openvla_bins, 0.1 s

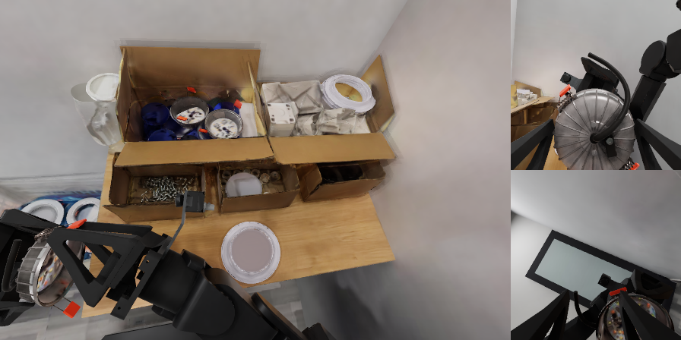R -194 70 249, -85 -51 -17, -25 10 96, 49. L -257 112 276, 95 -14 -26, -3 83 -56, 81. Camera 503, 14 -49 -86

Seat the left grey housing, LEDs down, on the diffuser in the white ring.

129 126 127 128 128 128 129 128 128 128 128 128 128 104
